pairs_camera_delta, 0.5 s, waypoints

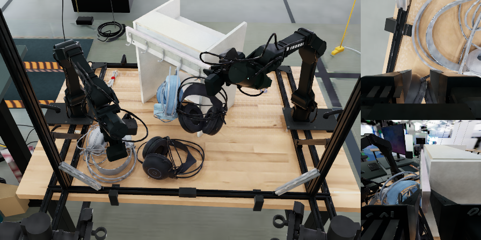R 90 -162 1110, -74 -25 62, 63 -56 53, 15. L -208 109 1160, 14 72 67, -28 -62 73, 26. Camera 1042, 0 -70 -71

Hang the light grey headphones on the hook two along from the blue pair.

R: position x=+0 y=+0 z=+0 rotation rx=-0.2 ry=-0.2 rz=+0.4 grip=-15 | L: position x=-39 y=+70 z=+16 rotation rx=+3.2 ry=-0.9 rz=+22.3 grip=-1
